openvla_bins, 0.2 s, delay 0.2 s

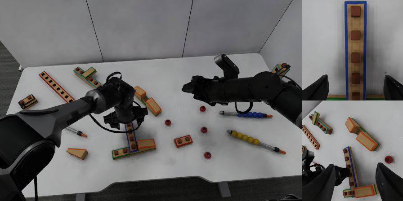R 124 -27 578, -55 -3 83, 75 42 51, 46. L -83 83 695, 0 49 87, 97 -20 12, 62. Camera 704, -1 -54 -84

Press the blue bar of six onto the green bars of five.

128 128 128 128 128 128 118 128 128 128 128 128 128 158
